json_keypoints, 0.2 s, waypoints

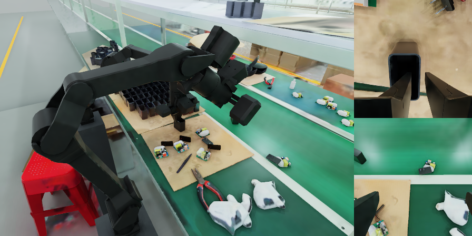R 353 -305 280, 75 0 -66, -1 -100 -1, 86. L 344 11 62, 1 1 -100, -99 -15 -1, 14. Camera -23 -642 568, 41 72 -56, 87 -50 -1
{"right": {"points": [262.8, -305.1, 359.2, 353.5, -251.6, 281.1, 353.0, -357.6, 279.7]}, "left": {"points": [343.6, 10.2, 182.5, 327.6, 8.3, 62.4, 361.0, 13.3, 62.6]}}

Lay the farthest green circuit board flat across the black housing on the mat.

{"right": {"points": [262.8, -305.1, 359.2, 353.5, -251.6, 281.0, 352.9, -357.6, 279.6]}, "left": {"points": [336.3, 37.9, 224.4, 324.8, 30.6, 103.9, 359.0, 38.3, 105.3]}}
